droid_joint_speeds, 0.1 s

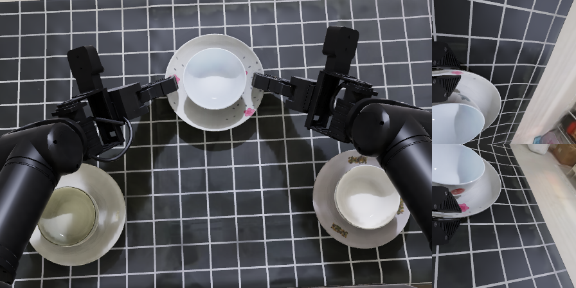R joints -15 -16 26 -56 -56 29 8, 467 -94 37, 46 52 -72, 2 -82 -58, 9. L joints -18 17 -29 -53 55 28 -10, 469 84 36, 44 -53 -73, -4 -82 57, 10. Camera 150 9 1040, 19 -1 -98, -5 -100 0

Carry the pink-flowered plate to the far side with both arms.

[0.06, -0.06, -0.02, -0.19, -0.06, 0.06, -0.10, 0.68, 0.02, 0.06, 0.01, -0.12, 0.06, 0.07, 0.05, 0.68]
